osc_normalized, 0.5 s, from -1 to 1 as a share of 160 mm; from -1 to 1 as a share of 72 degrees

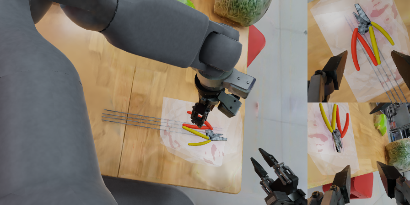R 239 -243 114, 76 45 -47, 54 -3 84, 42. L 321 -80 105, -19 -36 -91, -90 44 1, 63. Camera 103 228 848, 29 -20 -94, 14 -96 25

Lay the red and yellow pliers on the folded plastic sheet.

[0.000, 0.000, 0.000, 0.000, 0.000, 0.000, 0.04, 0.237, 0.539, 0.111, -0.002, -0.001, 0.001, -0.45]
